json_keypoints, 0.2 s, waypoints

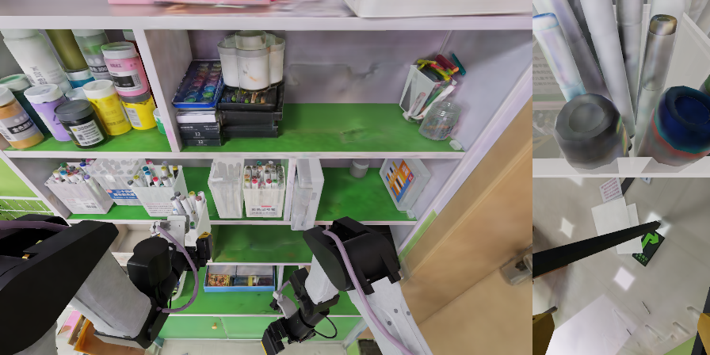R 242 -37 -206, -25 51 -82, 39 -72 -57, 94. L 406 204 76, 94 -4 -35, -4 -100 2, 76. Camera 61 3 605, 73 1 -68, 1 -100 0
{"right": {"points": [271.7, -98.4, -107.0, 219.8, 4.2, -173.4, 264.1, -78.1, -238.0]}, "left": {"points": [293.8, 208.6, 118.2, 404.2, 155.6, 77.1, 407.8, 251.5, 75.1]}}

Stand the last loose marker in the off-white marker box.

{"right": {"points": [272.0, -98.3, -106.9, 220.0, 4.4, -173.2, 264.4, -78.2, -238.0]}, "left": {"points": [300.8, 209.6, 123.2, 414.4, 183.1, 84.2, 414.1, 237.2, 83.9]}}
